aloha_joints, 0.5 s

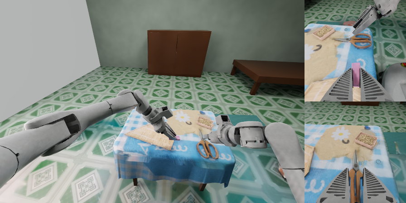R joints -52 -29 10 -123 78 -79 -50, 543 -313 79, 64 -2 -77, -2 -100 0, 41. L joints -8 26 69 -77 -22 33 -55, 545 -109 80, 0 -64 -77, -100 0 0, 20. Base. Camera 41 22 649, 84 0 -54, 0 -100 0
[-0.146, 0.454, 1.209, -1.350, -0.389, 0.579, -0.964, 0.16, -0.903, -0.503, 0.182, -2.151, 1.366, -1.372, -0.872, 0.35, 0.000, 0.000, 0.000]

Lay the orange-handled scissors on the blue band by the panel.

[-0.125, 0.493, 1.181, -1.362, -0.404, 0.597, -0.928, 0.00, -0.906, -0.644, 0.080, -2.101, 1.415, -1.204, -0.847, 0.35, 0.000, 0.000, 0.000]
